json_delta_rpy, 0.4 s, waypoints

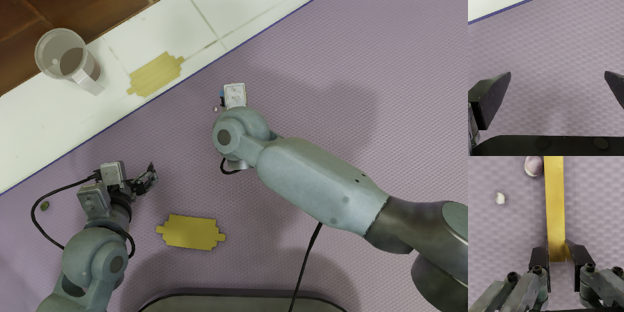R 454 17 17, 20 3 -98, 10 -99 -1, 17. L 343 268 80, 52 9 -85, 18 -98 0, 90. Camera 321 -1 860, 6 3 -100, 0 -100 -3

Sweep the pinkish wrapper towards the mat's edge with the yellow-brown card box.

{"right": {"position": {"x": -12.8, "y": 77.7, "z": 0.6}, "rotation": {"roll": -0.6, "pitch": -0.6, "yaw": 12.5}, "grip": 0.14}, "left": {"position": {"x": 0.8, "y": -0.2, "z": 0.9}, "rotation": {"roll": 0.1, "pitch": 0.0, "yaw": -0.4}, "grip": 0.88}}
